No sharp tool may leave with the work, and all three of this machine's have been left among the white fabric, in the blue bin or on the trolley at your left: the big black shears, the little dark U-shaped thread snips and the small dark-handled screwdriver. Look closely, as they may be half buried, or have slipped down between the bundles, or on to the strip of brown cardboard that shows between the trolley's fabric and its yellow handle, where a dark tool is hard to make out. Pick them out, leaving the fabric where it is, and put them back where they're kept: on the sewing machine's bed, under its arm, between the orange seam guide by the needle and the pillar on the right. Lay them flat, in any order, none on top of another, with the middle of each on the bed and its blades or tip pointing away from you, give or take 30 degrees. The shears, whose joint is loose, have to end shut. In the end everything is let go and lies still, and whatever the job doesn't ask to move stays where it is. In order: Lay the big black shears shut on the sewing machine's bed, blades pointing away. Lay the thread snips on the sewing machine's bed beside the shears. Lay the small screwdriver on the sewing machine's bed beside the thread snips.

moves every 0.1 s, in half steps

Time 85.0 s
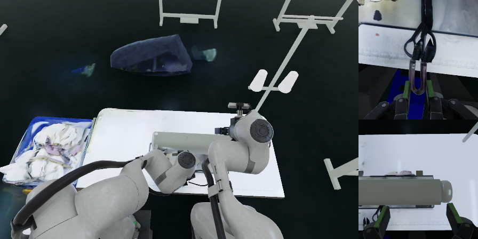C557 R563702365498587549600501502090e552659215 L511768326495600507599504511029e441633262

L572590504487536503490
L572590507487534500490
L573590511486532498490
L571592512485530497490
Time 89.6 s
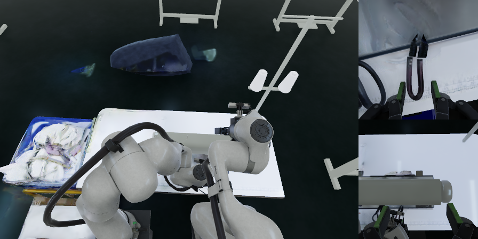C557 R563702365498587549600501502090e552659215 L533799331503599513598500478045e469644302

L495498497
L495498497
L496498498
hold
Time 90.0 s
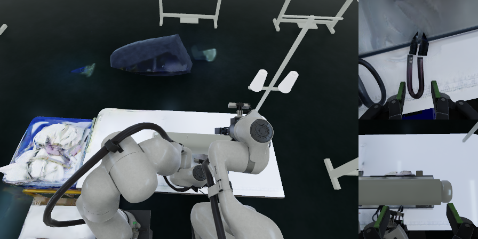C557 R563702365498587549600501502090e552659215 L533799330503599513598500478045e469643302

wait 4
L501492504504500499500
L501486504
L501486504510502497500
L501486507515502496500
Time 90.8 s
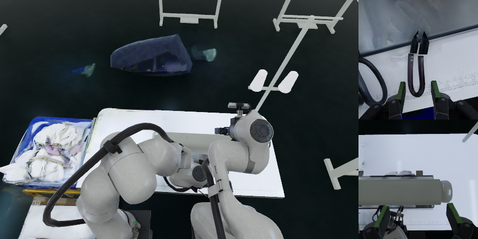C557 R563702365498587549600501502090e552659215 L532799330503599515597500477045e469643301

L501488507517500496500
L504490505518500493500
L505492503518500493500
L507492505518500493500
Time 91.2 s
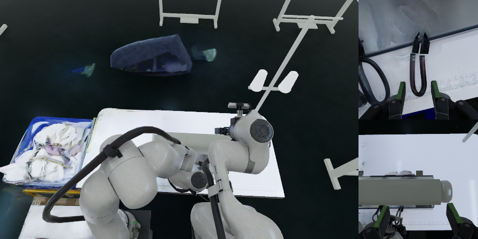C557 R563702365498587549600501502090e552659215 L532798330504597523597502476045e470642298

L507494505517498492500
L506492508517498492500
L508498509512498493500
L509504511509498495500
